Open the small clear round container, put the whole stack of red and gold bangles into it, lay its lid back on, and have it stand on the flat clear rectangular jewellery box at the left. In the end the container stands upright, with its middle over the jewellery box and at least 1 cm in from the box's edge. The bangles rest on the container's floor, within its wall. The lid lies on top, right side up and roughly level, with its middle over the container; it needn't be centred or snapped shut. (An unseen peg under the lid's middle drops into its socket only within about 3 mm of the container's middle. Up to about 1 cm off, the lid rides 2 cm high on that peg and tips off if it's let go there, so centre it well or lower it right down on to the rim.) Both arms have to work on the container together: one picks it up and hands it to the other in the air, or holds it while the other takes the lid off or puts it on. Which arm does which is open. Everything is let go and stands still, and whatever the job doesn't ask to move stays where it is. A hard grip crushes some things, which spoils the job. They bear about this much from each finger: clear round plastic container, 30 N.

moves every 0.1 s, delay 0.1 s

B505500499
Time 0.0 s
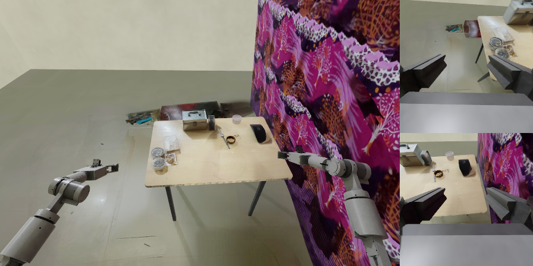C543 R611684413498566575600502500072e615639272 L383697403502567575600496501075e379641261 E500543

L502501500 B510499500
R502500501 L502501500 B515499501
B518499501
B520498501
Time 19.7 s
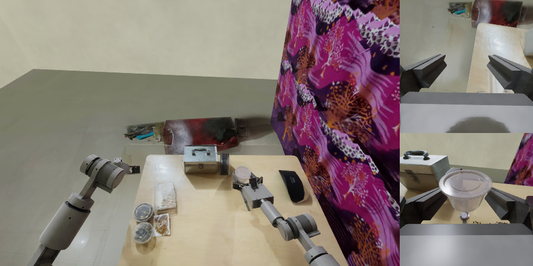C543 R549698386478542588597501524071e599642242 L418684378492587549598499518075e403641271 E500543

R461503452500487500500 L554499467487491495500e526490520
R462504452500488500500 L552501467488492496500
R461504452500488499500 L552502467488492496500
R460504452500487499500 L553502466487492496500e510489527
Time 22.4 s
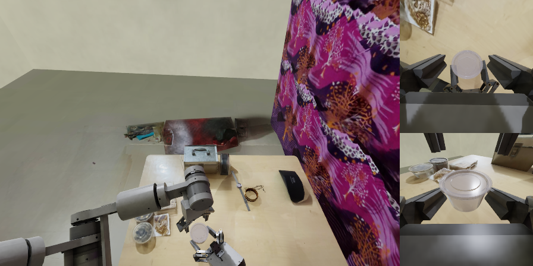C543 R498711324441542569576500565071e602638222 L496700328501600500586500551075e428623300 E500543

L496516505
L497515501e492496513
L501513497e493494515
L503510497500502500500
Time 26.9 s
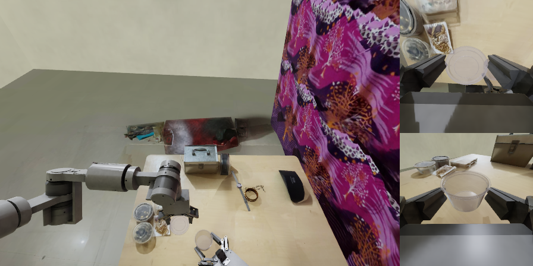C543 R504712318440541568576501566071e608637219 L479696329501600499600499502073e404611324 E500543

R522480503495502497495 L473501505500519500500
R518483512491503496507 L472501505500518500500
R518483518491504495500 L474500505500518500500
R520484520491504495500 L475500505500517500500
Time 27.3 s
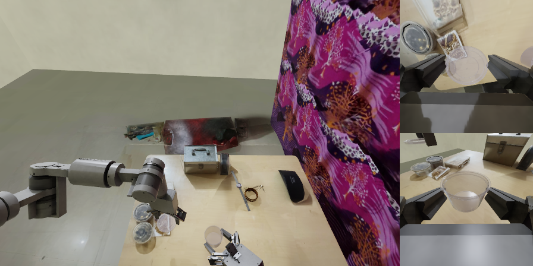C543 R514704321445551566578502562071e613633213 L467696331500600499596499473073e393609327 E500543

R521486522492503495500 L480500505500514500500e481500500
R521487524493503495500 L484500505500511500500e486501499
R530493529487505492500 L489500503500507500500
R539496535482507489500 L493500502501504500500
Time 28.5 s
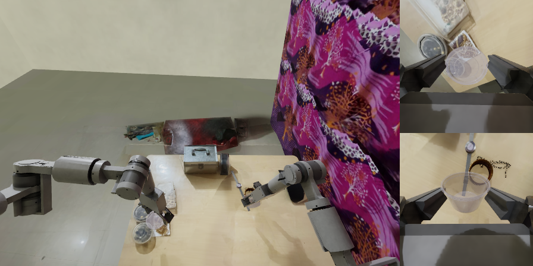C543 R560704358489596524593502537071e596642268 L458695333500600499588500452073e383608328 E500543

R516506513
R511504508
R505503504
R501501502
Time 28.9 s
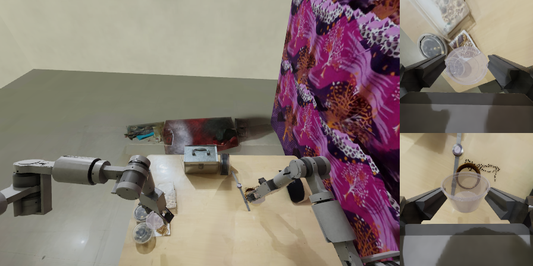C543 R566706362489596524593501537071e600642272 L458695333500600499588500452073e383608328 E500543

hold
hold
R488497494505498503500
R478495487509496506500
R471495481512494508500
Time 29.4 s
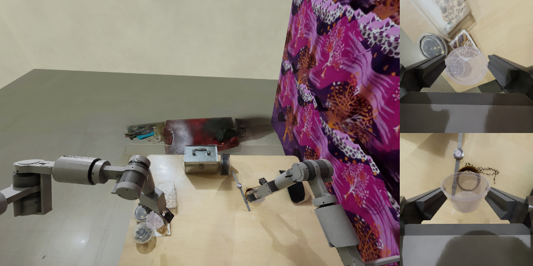C543 R564705362486595529592501539071e601642267 L458695333500600499588500452073e383608328 E500543

R464494478514493509500
R456499473515494510500
R450503470516494510500e518495441
R447505468516493510500e520492448
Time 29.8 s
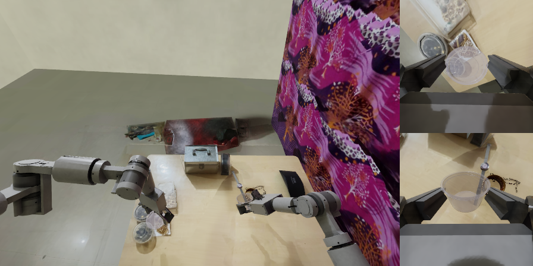C543 R546702352470583548588504548071e605642243 L458695333500600499588500452073e383608328 E500543

R447506467516493510500
R449508466515494509500
R449507468516493509500
R452505472515493509500e509497489
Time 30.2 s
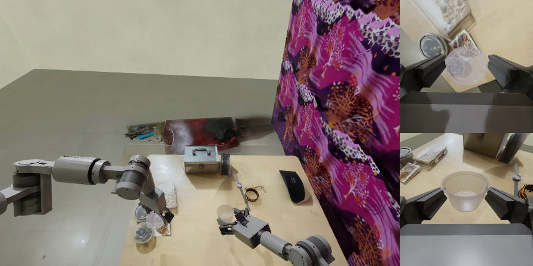C543 R524704339453563562582503558071e610639225 L458695333500600499588500452073e383608328 E500543

R455503476514494509500
R461503480512495508500
R467505483510496506500
R475511487505498503500
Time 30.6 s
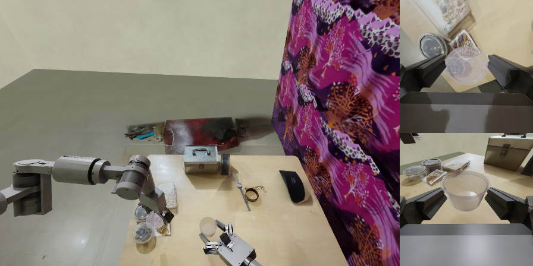C543 R506707328441545568576501565071e611638223 L458695333500600499588500452073e383608328 E500543

R481516490
R488515494
R493513496
R496506499
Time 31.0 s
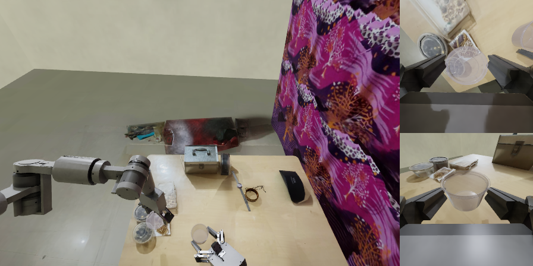C543 R499713324440542568575501566071e605639224 L458695333500600499588500452073e383608328 E500543

hold
hold
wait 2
R500502500
R500503499
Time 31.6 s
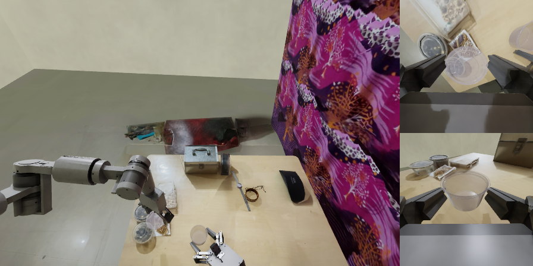C543 R498714323440542568575501566071e603639225 L458695333500600499588500452073e383608328 E500543

R500503499
R500504499
R500504500
R500504500
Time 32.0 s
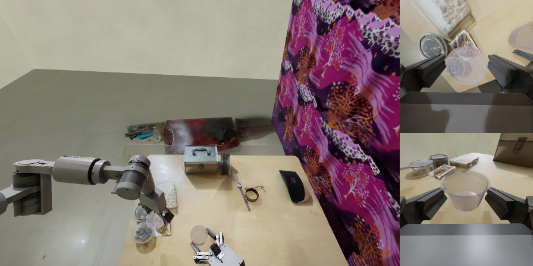C543 R498715323440542568575501566071e603639225 L458695333500600499588500452073e383608328 E500543

R500504500
R499504500
R499503501
R500504500
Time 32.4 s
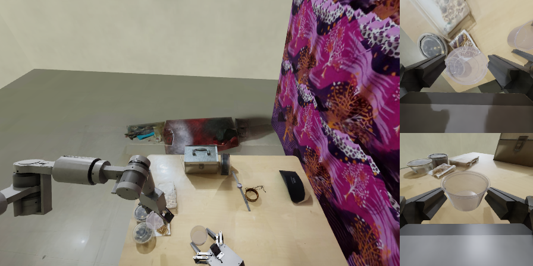C543 R498716324440541568575501566071e603639226 L458695333500600499588500452073e383608328 E500543

R500505500
R500500500
R500500500
hold
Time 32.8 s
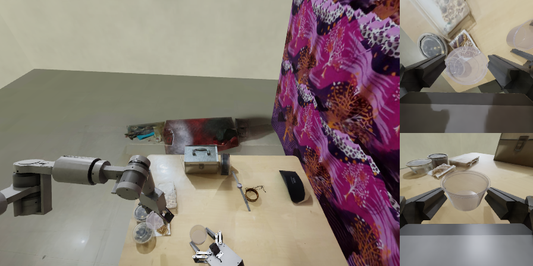C543 R497716324440541568575501566071e602639227 L458695333500600499588500452073e383608328 E500543

hold
hold
R500501500500500500514
hold
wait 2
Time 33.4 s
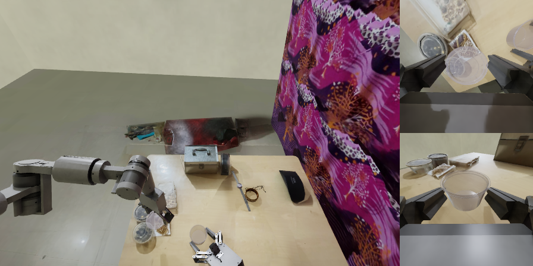C543 R497716324440541568575501566071e603639226 L458695333500600499588500452073e383608328 E500543

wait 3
R506502495
R511504491
R510503489
R510502488
R512499486
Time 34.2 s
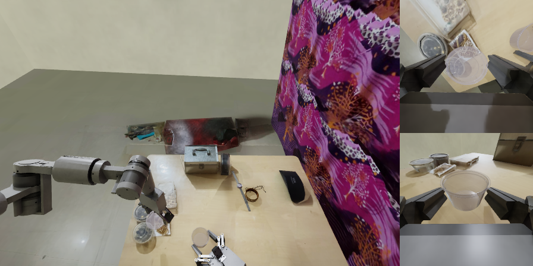C543 R500716321439541569575501566071e605639224 L458695333500600499588500452073e383608328 E500543

R513496485
R512491485
R512489486
R509491489
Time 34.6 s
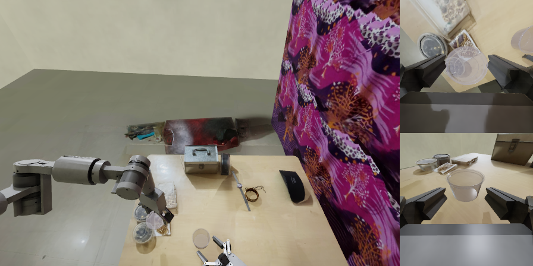C543 R505714315440541568575501566071e610636218 L458695333500600499588500452073e383608328 E500543

R507494492
R503498496
hold
hold
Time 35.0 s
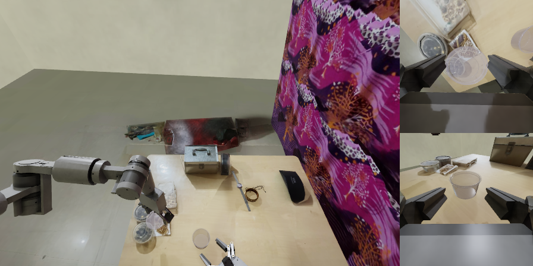C543 R508712312440541568575501566071e613634215 L458695333500600499588500452073e383608328 E500543

hold
R503488499
R505477498
R512476504497502498490
R518478510494503496490
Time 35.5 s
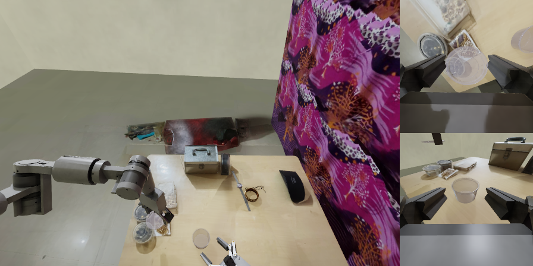C543 R509705312440542568575501566071e615633212 L458695333500600499588500452073e383608328 E500543

R522483519492503495470
R525490524490504494476
R527492527490505494465
R528493528490504494480
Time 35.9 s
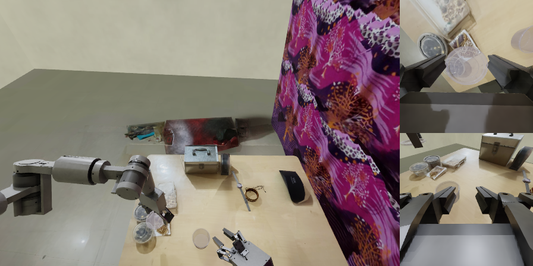C543 R520700320448556565579502561035e615631209 L458695333500600499588500452073e383608328 E500543

R531495530488505493475
R534498531487506492489
R540503535483508490494e478521547
R546507538479509488500e477525571
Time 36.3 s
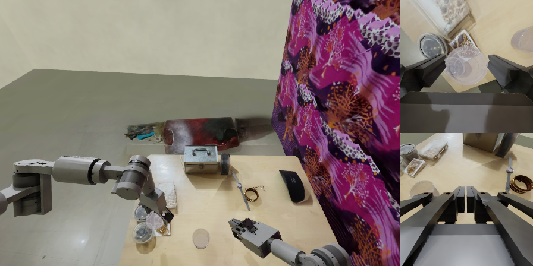C543 R535699333461574555585505553003e607635219 L458695333500600499587500452073e383608328 E500543

R548507541480508487500
R548508541480509487500
R541508536483508489500
R534506532486506492500e502499573
